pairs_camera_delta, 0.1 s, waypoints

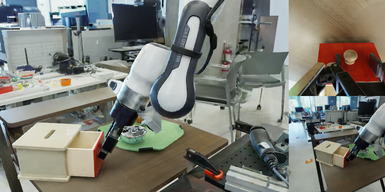R -117 161 750, -47 84 28, -6 29 -96, 52. Camera 448, 0 -95 -30

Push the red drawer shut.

position x=-49 y=+4 z=+14 rotation rx=+0.5 ry=+1.7 rz=-5.0 grip=-1
